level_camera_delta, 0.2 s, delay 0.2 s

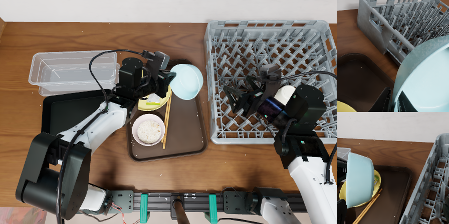R 202 544 268, -54 32 78, 84 27 47, 91. L 15 623 342, 73 40 55, 68 -35 -65, 6. Camera 786, 0 95 32, 100 0 0

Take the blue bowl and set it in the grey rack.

R442495485515466505500 L497450514539518473494
